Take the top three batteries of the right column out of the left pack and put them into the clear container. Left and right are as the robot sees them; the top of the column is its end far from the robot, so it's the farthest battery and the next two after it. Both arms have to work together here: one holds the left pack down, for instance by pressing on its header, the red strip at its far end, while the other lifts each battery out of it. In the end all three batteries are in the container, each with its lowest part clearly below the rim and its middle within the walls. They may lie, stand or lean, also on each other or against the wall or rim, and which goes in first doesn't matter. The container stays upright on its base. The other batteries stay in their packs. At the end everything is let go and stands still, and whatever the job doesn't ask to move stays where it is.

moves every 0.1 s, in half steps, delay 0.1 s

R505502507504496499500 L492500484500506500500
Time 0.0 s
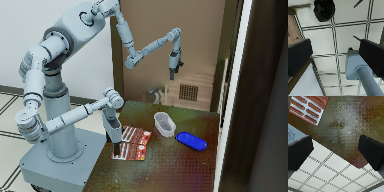C534 R465781551500600502541502409088e396712498 L552792737499600502465502406088e491770762

R512504509506494500500 L484502463498512501500
R522510524513488500488 L469502428495524498490
R531514538519482499488 L455502399492534496490
R538518550526476501482 L447504383491540499488
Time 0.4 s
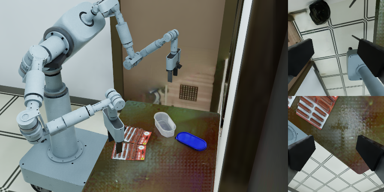C534 R469782557500599511550510414077e399715500 L546792723502600498450499413080e489771758

R546520562530472500485 L444506376491542499490
R548522566532470499481 L442504372490544497488
R548524566533470498484 L441504373490546497490
R549524565534470500481 L442504372492548495488
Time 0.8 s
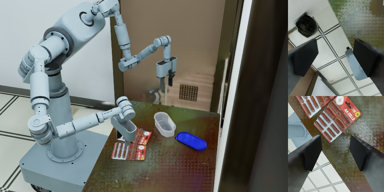C534 R479787572495594534569528434050e407723505 L534793696502599490424495435064e485772750

R546522566534468500485 L443504374492546495490
R548522568533470498481 L441504373490546497488
R548522568533470498484 L441502375490548497490
R548530566532472499483 L443502374492548495488
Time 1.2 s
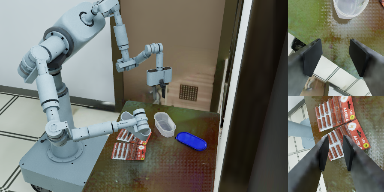C534 R489791587485582555583541462022e419732516 L522795668500598481406494466048e484770741

R548536568530474500487 L444502376492546495490
R540538558522480501494 L444502376492544496488
R534540545515488501500 L444502376490544497490e521468447
R527544539511492500500 L441502375492544496488e518464444
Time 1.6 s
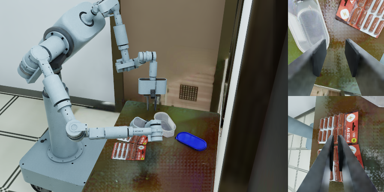C534 R498799599475572565588545484006e432738530 L509796641495596474400495501032e485765730

R524548532507496502500 L446504377493542494490
R518544525 L451516390494534496492
R514540520 L457530405495526498493
R509526512 L466540425497516499495
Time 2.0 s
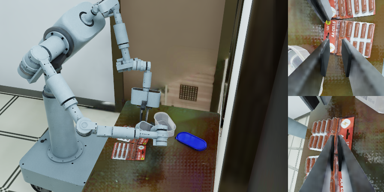C534 R503808605474570566588545487005e438741538 L499800617491595470404499527019e486759719

R505516507 L472548442499508498500e485484465
R501508502 L482540464e492490479
L489526481
L495512491
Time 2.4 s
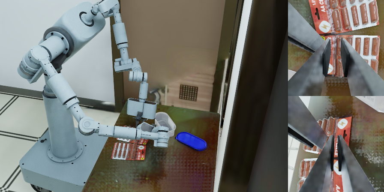C534 R503810606474570566588545487005e439741540 L495808608490595470405500530017e485757714

hold
hold
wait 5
R496514499 L496506499
R492528496 L492510496
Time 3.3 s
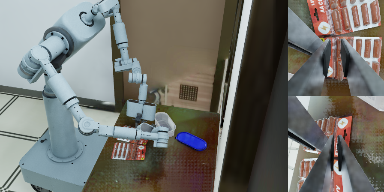C534 R503811606474570567588546487005e439742541 L494809607490595470405500531017e485756713

R492526496 L491516499
R495520498 L492522501
R497516499 L494520502
R498514501 L497514503
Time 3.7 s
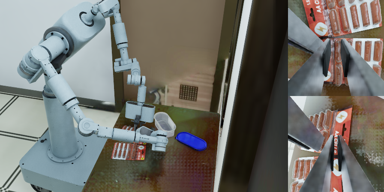C534 R502816605474570567588546487005e438743541 L493812606490595470405500531017e484757714

R498508501 L498506501
hold
hold
hold
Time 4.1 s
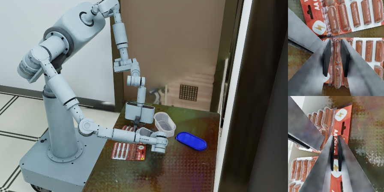C534 R502817605474570567588546487005e438743542 L493813607490595470405500531017e484757714

R502502499 L498510501
R500506500 L494518502
R501506502 L495518504
R502506499 L497518503
R500506500 L498516501e485506499
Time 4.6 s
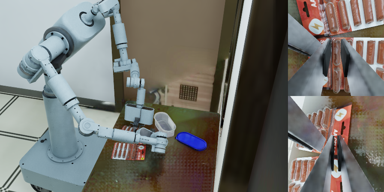C534 R502817606474569567588546487004e438743542 L492816607490595470405500530017e483758715

L500514500e486506497
L497506499
L500502500
hold
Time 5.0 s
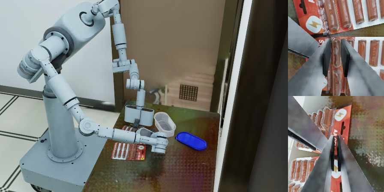C534 R502817606474569567588546487004e438743542 L492818607491595470405500531017e481759715

hold
hold
L500500500500502500490
L500500500500502500490
L501502502500500500495
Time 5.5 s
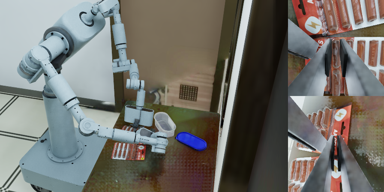C534 R502817606474569567588546487004e438743542 L491818607490595470405500531013e481759714

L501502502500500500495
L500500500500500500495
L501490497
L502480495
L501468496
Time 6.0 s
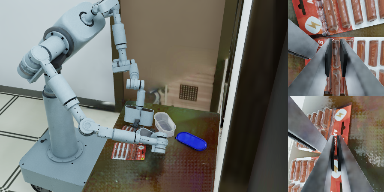C534 R502817606474569567588546487004e438743542 L491817607490595471405499531013e482758714

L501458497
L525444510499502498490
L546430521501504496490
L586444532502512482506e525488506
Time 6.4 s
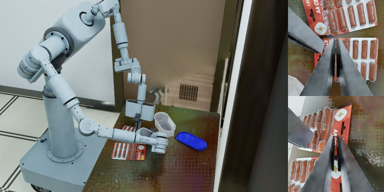C534 R502817606474569567588546487004e438743542 L496805609491595471405501532000e487756715

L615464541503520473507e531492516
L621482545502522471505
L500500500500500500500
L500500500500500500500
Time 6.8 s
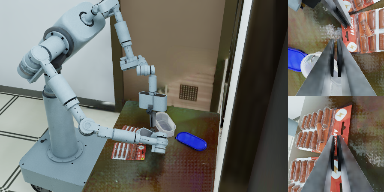C534 R502817606474569567588546487004e438743542 L512800615501596473410513543004e493753717

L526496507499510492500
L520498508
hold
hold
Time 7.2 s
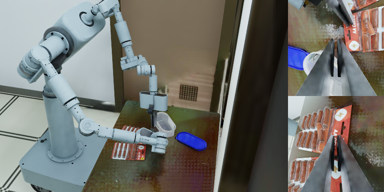C534 R502817606474569567588546487004e438743542 L516800616503596473412516545004e492754717

hold
L483504495499498504505
L466506489500496506505
L429514475500490513507e444518474
L395520464498486518506e446516475
L396518466498486518506
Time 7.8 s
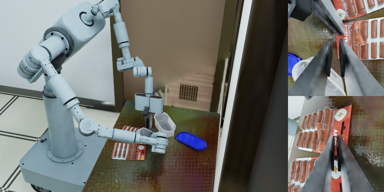C534 R502817606474569567588546487004e438743542 L501802611496596472408507538013e487755714

L413518472499490515505
L442512481499494509500
L467508491499496504500
L483516495
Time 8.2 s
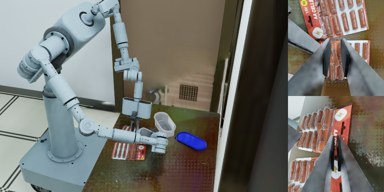C534 R502817606474569567588546487004e438743542 L488805606490595470405500532017e485756713

L496526499
L498528501
L497528503
L495524504
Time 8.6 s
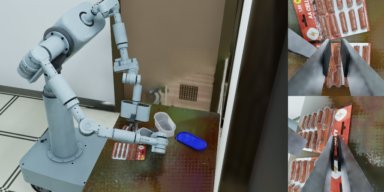C534 R502817606474569567588546487004e438743542 L486810606490595470405500531017e484757714

L495522504e479512501
L496512501e482508498
L497504499
hold
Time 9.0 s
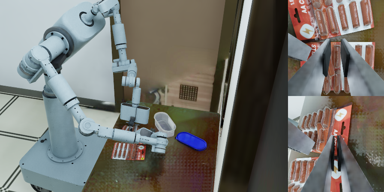C534 R502817606474569567588546487004e438743542 L486814607490595470405500532017e481759714

hold
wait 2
L500506500
L498512501
L499514503
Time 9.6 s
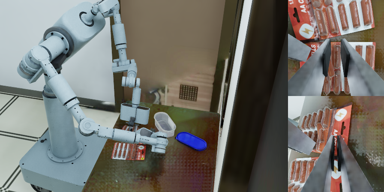C534 R502817606474569567588546487004e438743542 L486814606490595470405500531017e481759714

L501514502
L500514500
L500512500
L500506500
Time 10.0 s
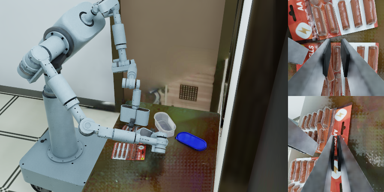C534 R502817606474569567588546487004e438743542 L485817606490595470405500531017e481759715

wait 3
L500502500
L500506500
L500504500500500500490
L500502500500500500490
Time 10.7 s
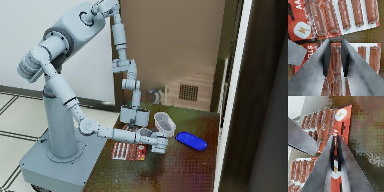C534 R502817606474569567588546487004e438743542 L485818606489595470405499532014e481759715

L501502502500500500495
L501502502500500500495
L500502500500500500495
L501490497
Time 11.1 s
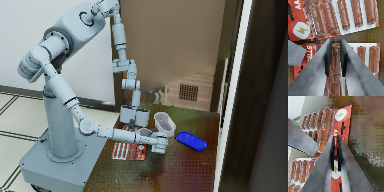C534 R502817606474569567588546487004e438743542 L485818606489595470405499531013e481759715

L502478495
L502468495
L501460497
L527440509501502497490
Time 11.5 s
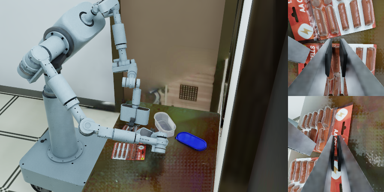C534 R502817606474569567588546487004e438743542 L486813606490595471405499532013e483758714

L552424519501504496490
L593442528500512483490e528488507
L627470539501520474490e529492515
L635486542502522471490
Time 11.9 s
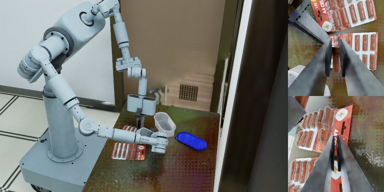C534 R502817606474569567588546487004e438743542 L507801614499596473411512543013e490754716

L635494542504522469490
L616496538503518473490e513504519
L592498530503514480490e500508513
L563498520502510487490
